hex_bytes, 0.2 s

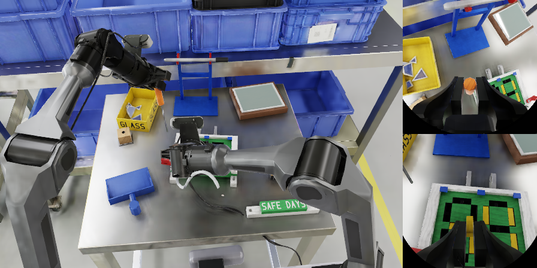R -21 672 545, 8 71 70, 100 -9 -3, 9. L -124 550 661, 40 82 41, 89 -24 -38, 16. Camera 736, -1 75 67, 100 2 0

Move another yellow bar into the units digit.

7CC8787C97EF805782FFF8017FB800800800800FFF
